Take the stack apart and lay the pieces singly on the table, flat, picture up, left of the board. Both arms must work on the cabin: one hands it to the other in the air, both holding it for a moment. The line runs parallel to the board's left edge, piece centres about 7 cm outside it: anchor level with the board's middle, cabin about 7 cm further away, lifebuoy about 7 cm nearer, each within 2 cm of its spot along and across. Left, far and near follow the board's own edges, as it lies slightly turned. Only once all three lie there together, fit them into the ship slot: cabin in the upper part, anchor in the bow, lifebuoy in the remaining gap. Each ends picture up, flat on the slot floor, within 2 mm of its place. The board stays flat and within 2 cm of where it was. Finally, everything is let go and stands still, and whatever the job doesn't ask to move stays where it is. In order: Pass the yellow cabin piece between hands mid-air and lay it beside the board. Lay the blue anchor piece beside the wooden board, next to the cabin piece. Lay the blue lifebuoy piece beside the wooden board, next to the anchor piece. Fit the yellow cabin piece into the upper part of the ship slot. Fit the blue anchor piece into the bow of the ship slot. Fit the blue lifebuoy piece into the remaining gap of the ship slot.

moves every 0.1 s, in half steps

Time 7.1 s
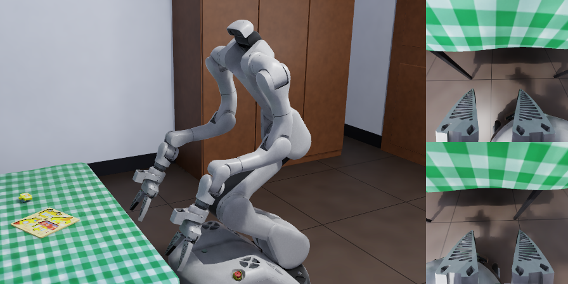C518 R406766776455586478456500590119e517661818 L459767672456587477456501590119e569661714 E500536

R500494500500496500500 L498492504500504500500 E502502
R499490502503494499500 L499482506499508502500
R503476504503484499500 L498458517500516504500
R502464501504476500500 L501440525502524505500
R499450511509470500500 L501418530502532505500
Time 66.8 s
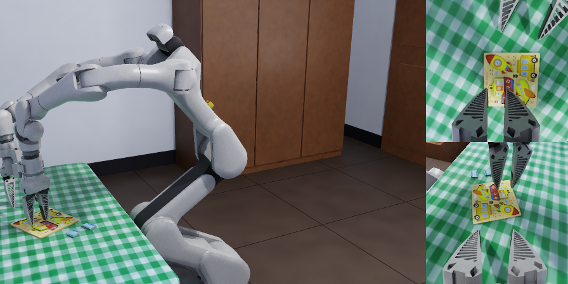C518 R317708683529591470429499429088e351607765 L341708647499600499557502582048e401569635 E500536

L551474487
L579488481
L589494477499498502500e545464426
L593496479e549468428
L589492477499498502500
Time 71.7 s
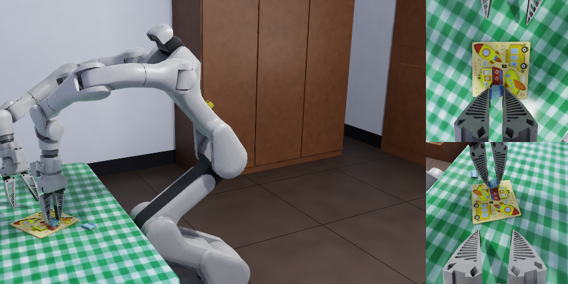C518 R317708683529591470429499429088e351607765 L353710651495600495556506583036e405567627 E500536

L496510500
L497502501
hold
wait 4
L496504500
L496508500
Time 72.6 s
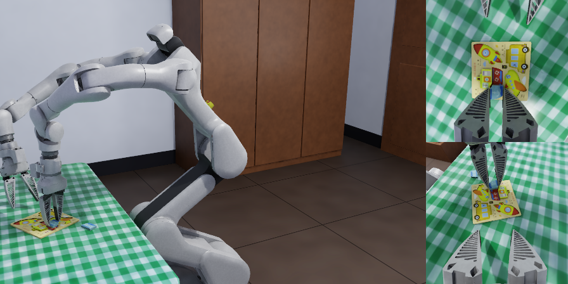C518 R317708683529591470429499429088e351607765 L352711651495600495556507583036e404568627 E500536

L496512500
L498512499
L499508497
L498504495
L498502495
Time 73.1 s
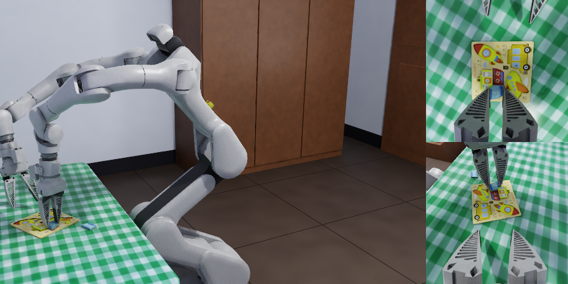C518 R317708683529591470429499429088e351607765 L351713651495600495556507583036e404569628 E500536

hold
hold
hold
L503502499
L503502499
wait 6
L500502500499500502514
hold
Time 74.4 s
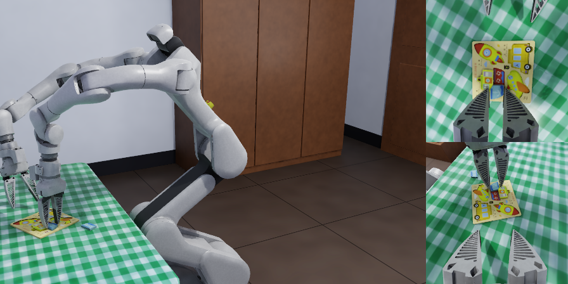C518 R317708683529591470429499429088e351607765 L351713650494600495556507583044e404569627 E500536

L504500502501500498496
L502500501501500498494
L498500499500500500494
hold
hold
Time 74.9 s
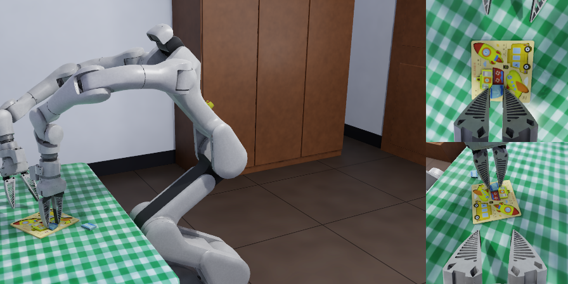C518 R317708683529591470429499429088e351607765 L352713651495600495555507583037e404569627 E500536

hold
hold
hold
L500500500500500500504
hold
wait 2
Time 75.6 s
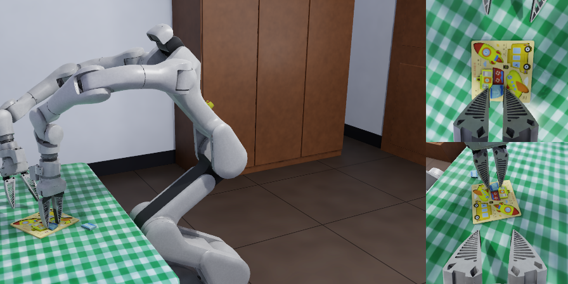C518 R317708683529591470429499429088e351607765 L352713650495600495555507583040e404569627 E500536

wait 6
L500492500
L500486500
L502466501
L505452503
L526458502
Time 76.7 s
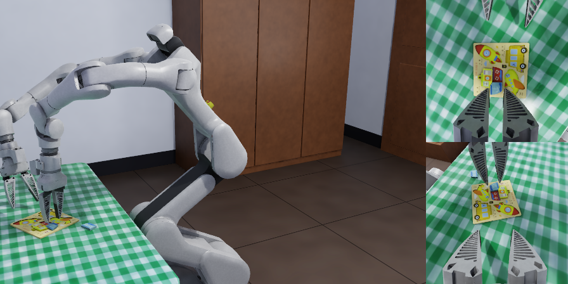C518 R317708683529591470429499429088e351607765 L354707651495600495556507583040e406565625 E500536

L548472501
L571486506
L582496505
L589500506501502498500
L590500506
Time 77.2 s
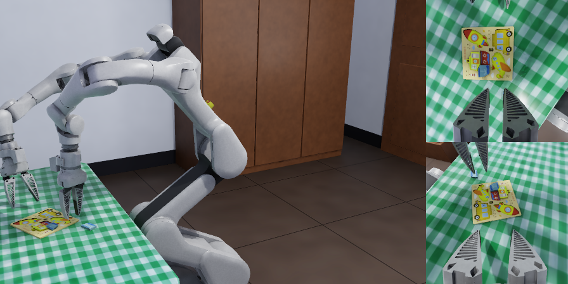C518 R317708683529591470429499429088e351607765 L373705652496600495557507582040e412561616 E500536

L579502507
L565506508
L542520505
L528530502e506530483
L513528502e501530489
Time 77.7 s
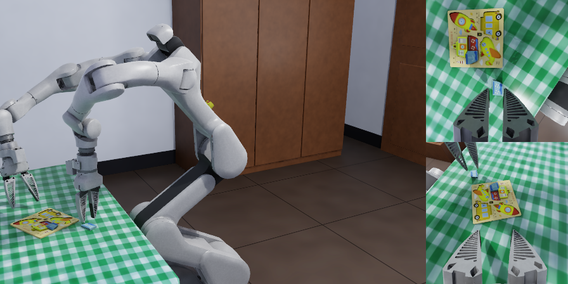C518 R317708683529591470429499429088e351607765 L384709653495600495556507582040e416563610 E500536

L507520504
L500510500
L495504497
L495502497
hold
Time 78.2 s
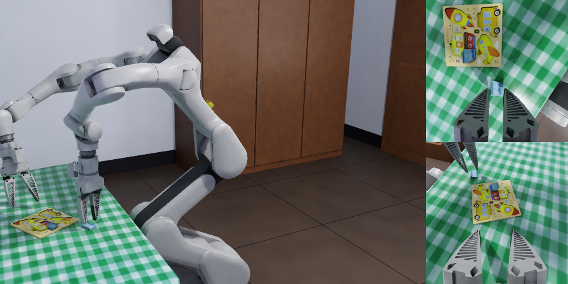C518 R317708683529591470429499429088e351607765 L386711653496600495557506582040e416565610 E500536

hold
hold
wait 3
L499504502501500498500
L499510502
L500514500501498498500
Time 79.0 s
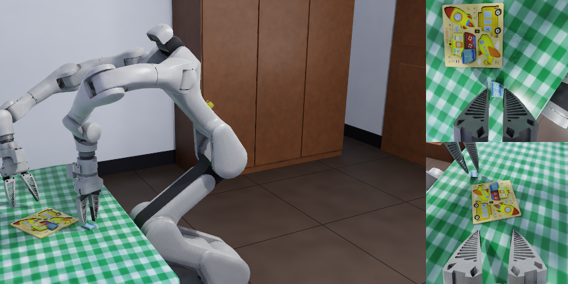C518 R317708683529591470429499429088e351607765 L385712653496600496556506583040e416566610 E500536

L502516501
L500516500
L502514501
L503508499501500498495
L503504499501500498495
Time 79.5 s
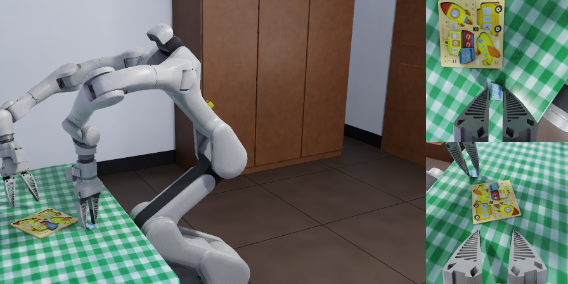C518 R317708683529591470429499429088e351607765 L384715654497600497555505583037e415568610 E500536

L504502497500500500494
L504502497498500499494
L504502497498500499494
L503502499500500500494
L503502499500500500494
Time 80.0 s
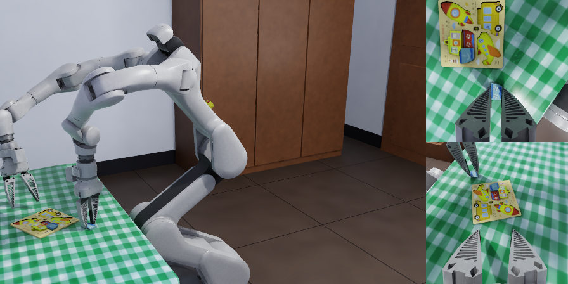C518 R317708683529591470429499429088e351607765 L385715653497600496555505583029e415568610 E500536

L503500499500500500495
L503500499500500500495
L502500501500500500507
hold
hold
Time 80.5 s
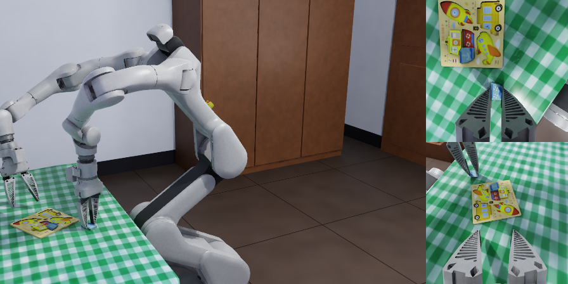C518 R317708683529591470429499429088e351607765 L385715653497600496555505583029e415568610 E500536

hold
L500492500
L500482500
L484464501
L468450502
L437462505
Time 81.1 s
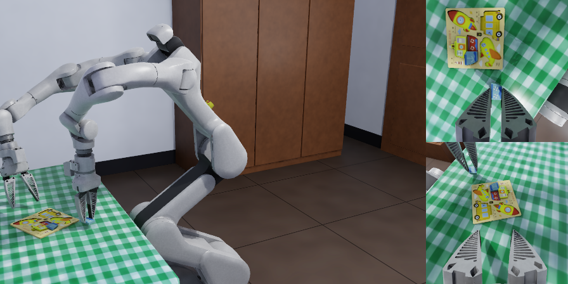C518 R317708683529591470429499429088e351607765 L383710654498600496555504583029e416564611 E500536

L416480508
L395490511
L382492513
L388494514499502502500e458520564
L401496516e461520566
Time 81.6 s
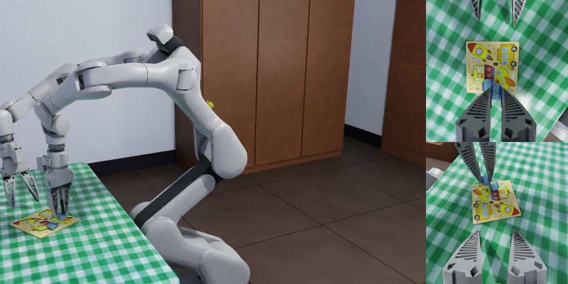C518 R317708683529591470429499429088e351607765 L356706656496600496555505583029e406566625 E500536

L424500514
L433498514
L456510512
L473522509
L488524505
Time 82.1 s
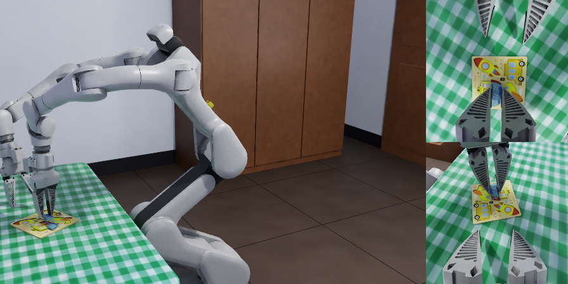C518 R317708683529591470429499429088e351607765 L344709658496600496556505583029e401570636 E500536

L494520504e495500520
L496510503e497494514
L490496506
L493494505
L495496506
L495496506
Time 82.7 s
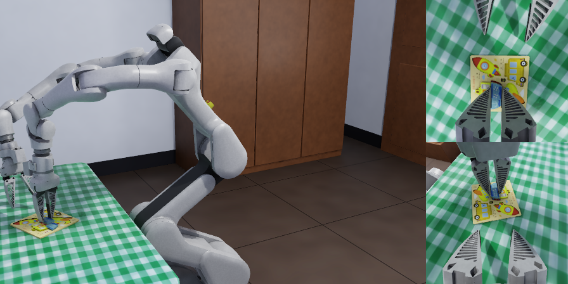C518 R317708683529591470429499429088e351607765 L344711657497600496556506583029e400570638 E500536

L496496505
L498498504
hold
hold
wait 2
L498504499499502502500
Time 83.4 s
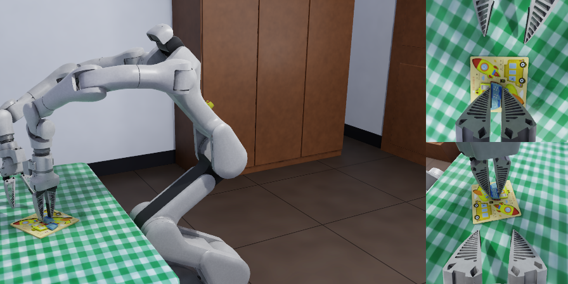C518 R317708683529591470429499429088e351607765 L344711658496600496556505583029e400570638 E500536

L496510500
L496512498
L500514496
L504510493
L503506490e497494510
